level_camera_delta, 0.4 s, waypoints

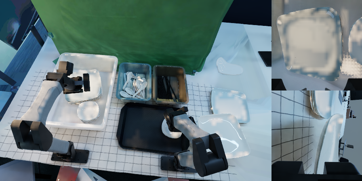R 379 846 224, 91 41 9, 41 -91 3, 5. L -363 781 478, 0 91 41, 11 41 -91, 35. Camera 966, 2 86 51, 100 -3 0

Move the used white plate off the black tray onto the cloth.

R527549481499520506495 L498512494494503504499
